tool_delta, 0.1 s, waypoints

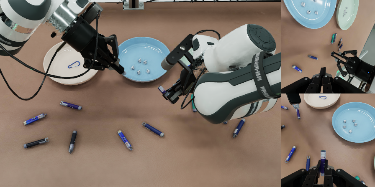R 86 748 496, -44 87 21, 59 11 80, 12. L -53 677 532, 71 63 -29, 69 -70 18, 2. Camera 854, 1 83 55, 100 -1 0

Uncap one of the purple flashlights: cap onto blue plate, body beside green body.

R485534491492479541488 L550507504502504544498
